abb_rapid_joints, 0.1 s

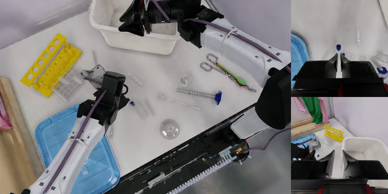R joints 7 101 76 10 -51 -11, 470 -120 247, 51 84 -15, 85 -52 -2, 27. L joints -46 111 78 -31 -12 -50, 315 -3 51, 45 -17 -88, 7 -97 22, 11. Camera 141 -27 741, 19 -9 -98, -47 -88 -1
T_ROB_R: MoveAbsJ [7.1,101.0,75.9,10.2,-50.7,-10.9], vmax, fine, tool0;
T_ROB_R: g_MoveTo 27.2;
T_ROB_L: MoveAbsJ [-45.6,110.9,77.9,-30.8,-12.0,-49.6], vmax, fine, tool0;
T_ROB_L: g_MoveTo 10.5;

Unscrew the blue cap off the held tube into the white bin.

T_ROB_R: MoveAbsJ [11.5,94.5,66.3,17.9,-43.8,-6.6], vmax, fine, tool0;
T_ROB_R: g_MoveTo 28.3;
T_ROB_L: MoveAbsJ [-46.5,102.6,69.8,-18.3,-13.0,-42.1], vmax, fine, tool0;
T_ROB_L: g_MoveTo 0.0;
